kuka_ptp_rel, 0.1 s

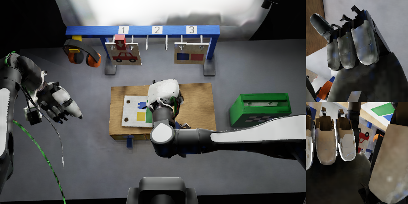R joints -20 -92 52 -80 -81 21, 400 6 105, 2 34 -94, -100 7 0, 47, tips 39 111 70, 42 38 76, 26 76 4, 40 74 -8, 53 73 -26. L joints 26 -77 132 -35 86 38, 387 284 129, -14 -98 -16, 5 15 -99, 20, tips 37 -96 70, 36 -50 71, 20 -73 12, 33 -72 -2, 47 -71 -16. Camera 145 -4 862, 35 6 -93, -1 -100 -7

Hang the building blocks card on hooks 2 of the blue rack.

R: GRIP(52.9)
L: PTP_REL {A1 0.94, A2 0.11, A3 0.00, A4 -1.63, A5 -0.35, A6 -1.41}
L: GRIP(24.8)
